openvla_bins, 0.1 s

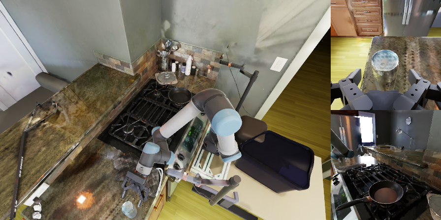R -171 456 820, -36 93 -3, -89 -34 30, 85. Camera 1072, 0 -65 -76

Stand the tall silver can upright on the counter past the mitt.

128 128 128 128 128 128 254
